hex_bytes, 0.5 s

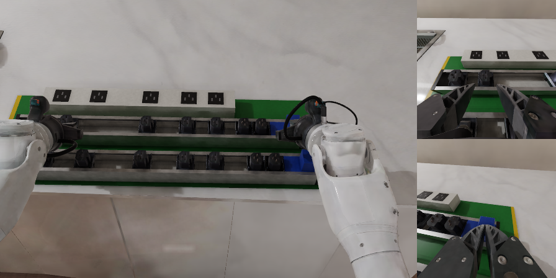R 221 795 664, -14 60 79, 99 0 17, 0. L -332 798 638, 1 67 75, 100 0 -1, 41. Camera 884, 1 79 61, 100 -2 0

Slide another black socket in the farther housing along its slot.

8008008008018017FFFFF80180D9CD8008008007AC
